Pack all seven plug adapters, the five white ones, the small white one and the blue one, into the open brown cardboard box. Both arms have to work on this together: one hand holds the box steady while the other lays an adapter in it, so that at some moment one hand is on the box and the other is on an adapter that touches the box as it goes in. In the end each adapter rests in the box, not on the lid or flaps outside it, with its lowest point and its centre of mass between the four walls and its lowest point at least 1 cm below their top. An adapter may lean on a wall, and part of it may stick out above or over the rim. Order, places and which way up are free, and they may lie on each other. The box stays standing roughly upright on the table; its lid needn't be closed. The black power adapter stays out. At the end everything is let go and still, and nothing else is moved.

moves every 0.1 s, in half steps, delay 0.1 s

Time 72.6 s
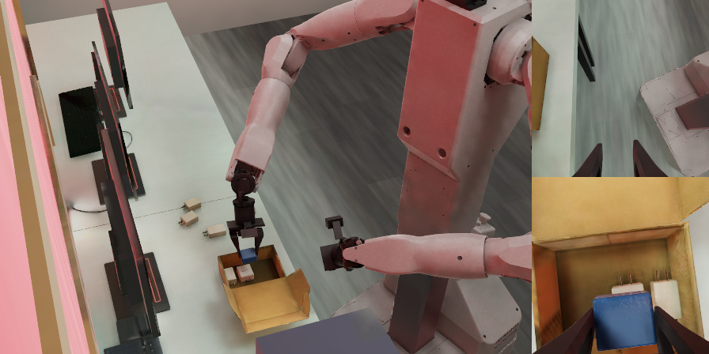C540 R487861590508589455401500483046e517771709 L544853583484575564597499525023e651782514 E456560

R536496471500488500500
R526494478498490500500
R519498482
R515502487
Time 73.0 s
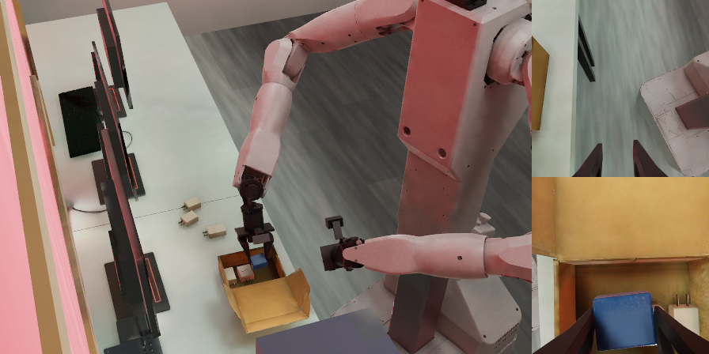C540 R493862585511589456403500476046e516773706 L544853582484575564597499525023e651782514 E456560

R515504489
R515506491
R511506493
R511506493500498500500
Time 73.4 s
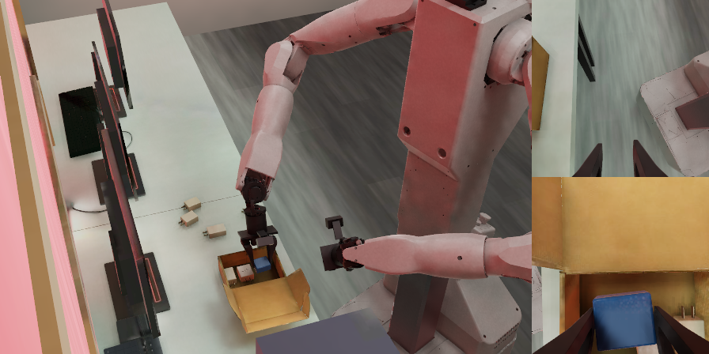C540 R496862582512588455403500475046e517774704 L544853582484575564597499525023e651782514 E456560

R513506493
R510504497
hold
hold
